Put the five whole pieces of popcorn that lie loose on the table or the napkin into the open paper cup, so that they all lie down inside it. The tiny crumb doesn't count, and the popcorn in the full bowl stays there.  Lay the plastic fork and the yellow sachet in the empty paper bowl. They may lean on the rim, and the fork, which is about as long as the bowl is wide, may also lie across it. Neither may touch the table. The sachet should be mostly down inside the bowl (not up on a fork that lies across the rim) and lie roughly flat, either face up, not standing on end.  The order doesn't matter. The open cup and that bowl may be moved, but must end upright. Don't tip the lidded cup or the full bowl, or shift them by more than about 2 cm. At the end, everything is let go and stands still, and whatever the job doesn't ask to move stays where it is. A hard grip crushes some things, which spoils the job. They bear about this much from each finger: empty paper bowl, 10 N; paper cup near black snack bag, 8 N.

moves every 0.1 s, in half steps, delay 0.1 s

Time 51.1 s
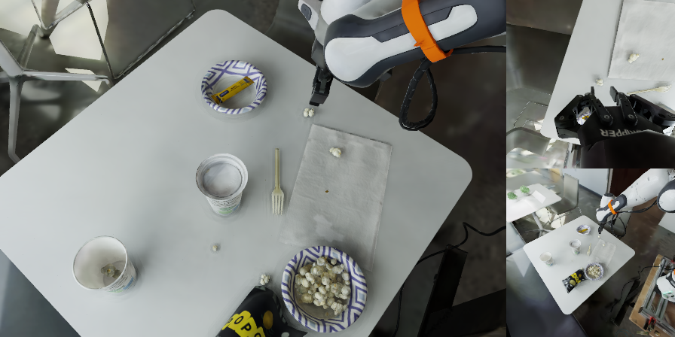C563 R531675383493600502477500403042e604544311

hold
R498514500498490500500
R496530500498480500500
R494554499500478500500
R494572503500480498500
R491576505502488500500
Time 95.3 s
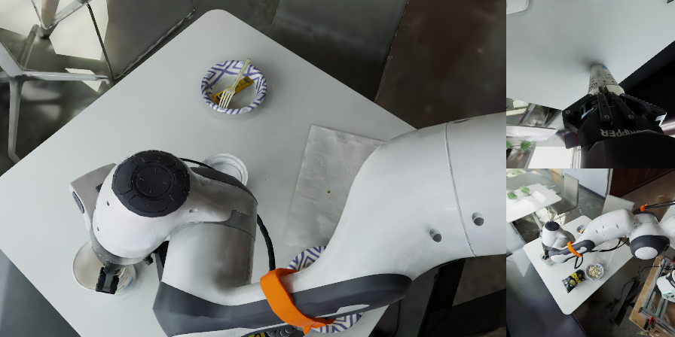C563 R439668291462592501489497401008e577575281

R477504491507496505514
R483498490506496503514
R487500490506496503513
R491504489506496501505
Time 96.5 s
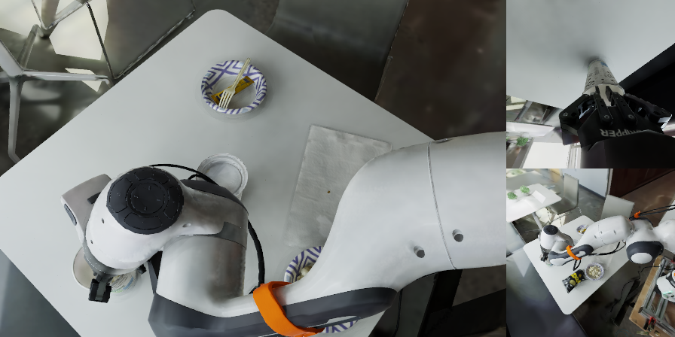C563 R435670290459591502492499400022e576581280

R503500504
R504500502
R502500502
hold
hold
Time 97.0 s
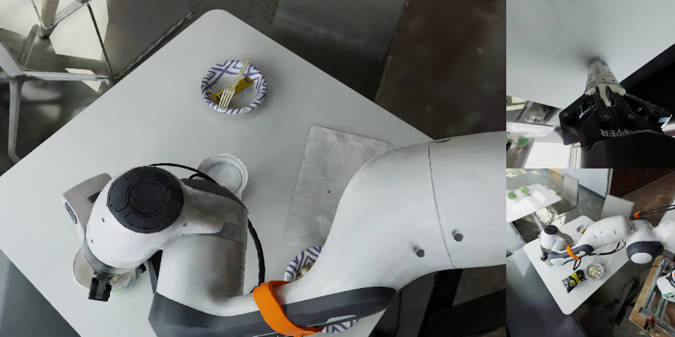C563 R435670290459591503492499400022e576581280

R508476499
R512452497
R523410497500500498517
R535376496500500498517
R545362495500500496536
R555362495501500494526
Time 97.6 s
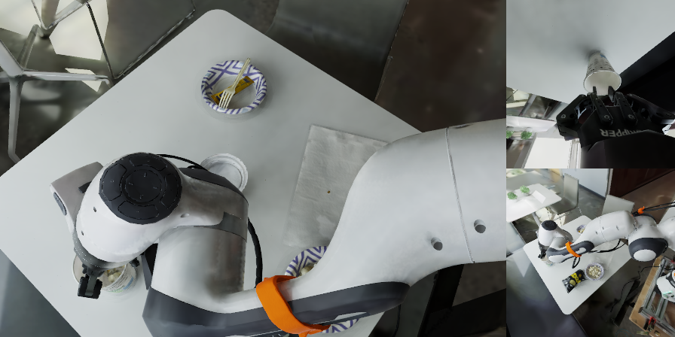C563 R434656290457590503491499400042e578573280

R557390495499500492528
R555420497499500492519
R547458498499500492510
R539486497499500494500
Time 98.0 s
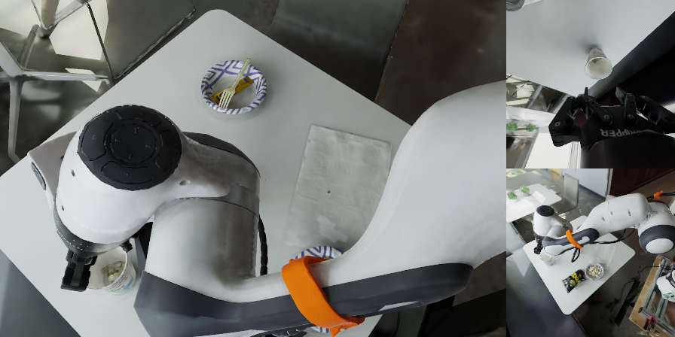C563 R438640290458591503491500400070e582562279

R531502496
R525506495
R519500494
R517496496
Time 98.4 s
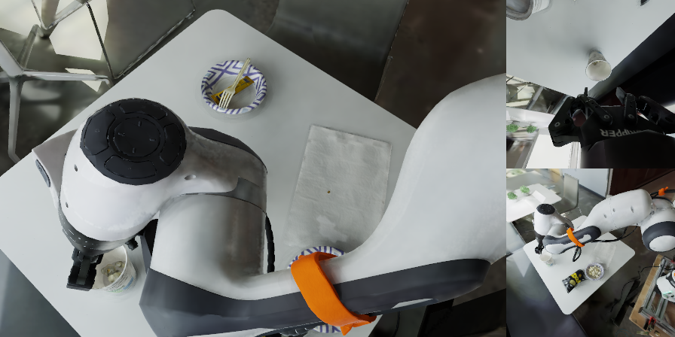C563 R440641290460591503491500400070e583559279

R515492496
R510492497
R506496497
hold
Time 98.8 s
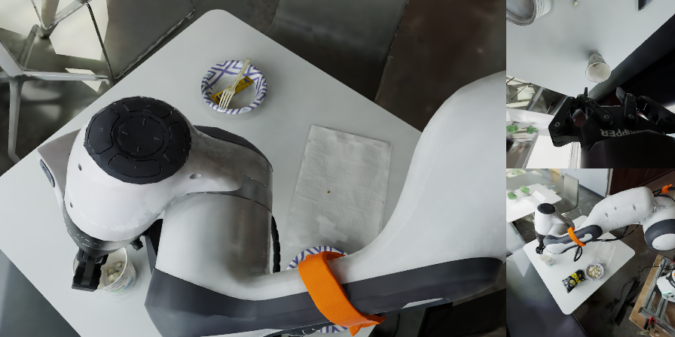C563 R442640290460592503491500400070e584557279

hold
R494504499
R492502499
R492500499
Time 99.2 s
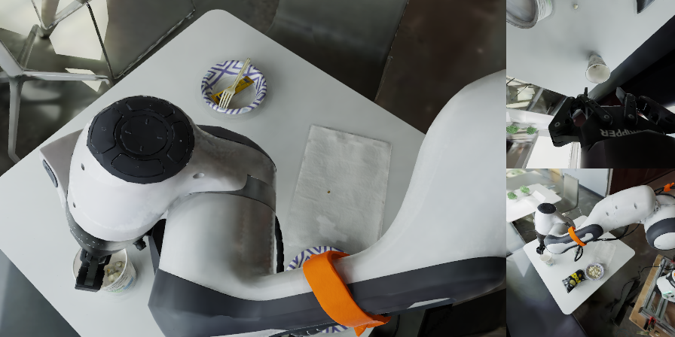C563 R442640290461592503491500400070e584556279

R492500499
R492500499
R494502499
R494502499
R494502497
R494502497
R494502499
R496502500
R496502501
R496502500
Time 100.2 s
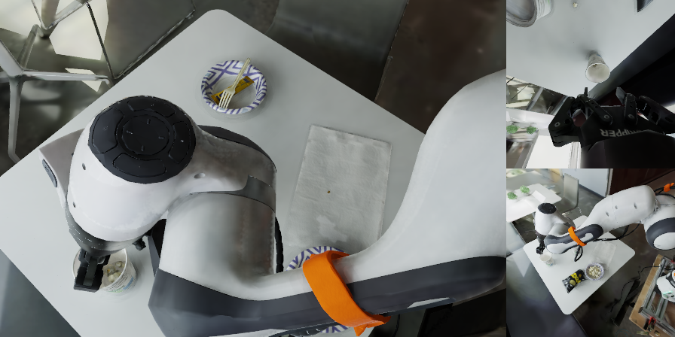C563 R442640290460592503491499400070e584556279

R496500500
R496500500
hold
hold
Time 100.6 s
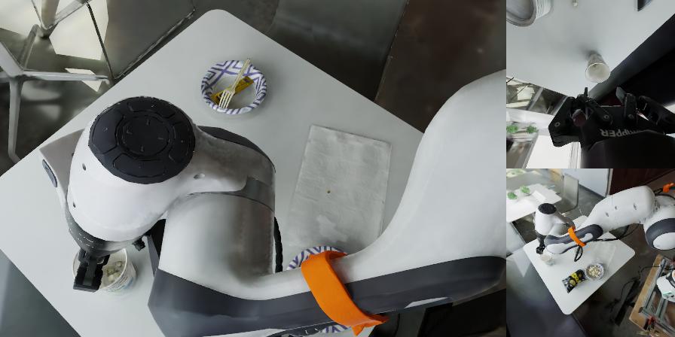C563 R442640290460592503491499400070e584557279

hold
hold
hold
hold
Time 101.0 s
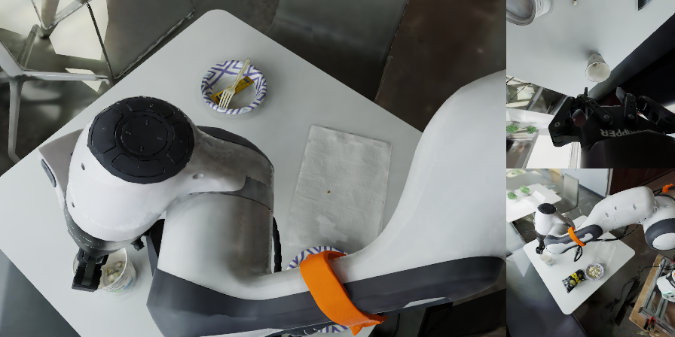C563 R441640290460591503491499400070e584557279

hold
hold
hold
hold
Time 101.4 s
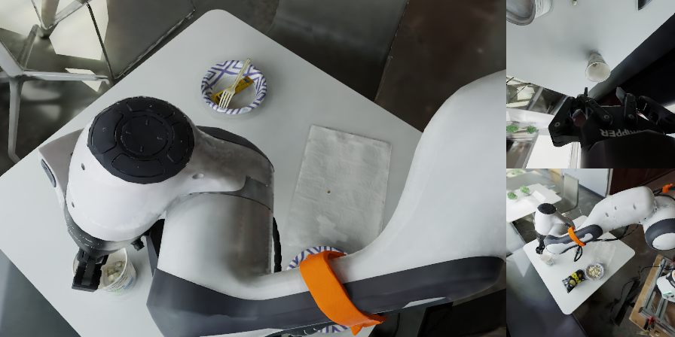C563 R441640290460591503491499400070e584557279

hold
hold
hold
hold
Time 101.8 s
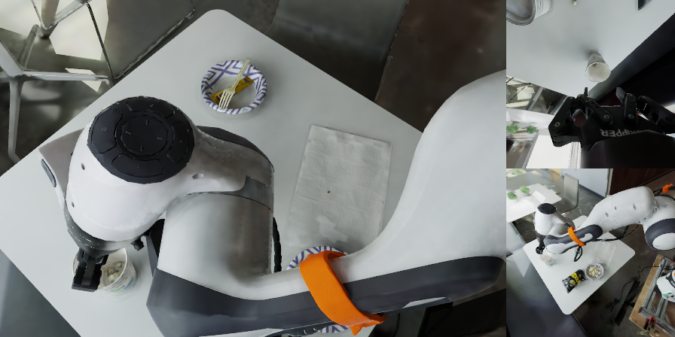C563 R441640290460591503491499400070e584557279

hold
hold
hold
hold
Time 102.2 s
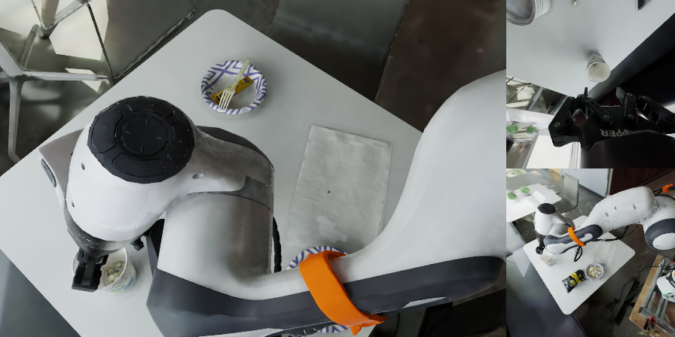C563 R441640290460591503491499400070e584557279

done
